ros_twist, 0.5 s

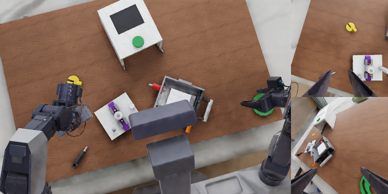R 212 -352 153, 32 55 -77, 27 -84 -48, 93. L 290 227 166, 2 0 -100, 29 -96 1, 36. Camera 136 39 1342, 15 -4 -99, -28 -96 0

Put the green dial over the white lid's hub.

right_twist: {linear: {x: -0.060, y: -0.091, z: -0.064}, angular: {x: -0.21, y: -0.33, z: 0.21}}
right_gripper: {position: 0.095}
left_twist: {linear: {x: -0.041, y: 0.075, z: 0.036}, angular: {x: 0.00, y: 0.00, z: 0.00}}
left_gripper: {position: 0.036}
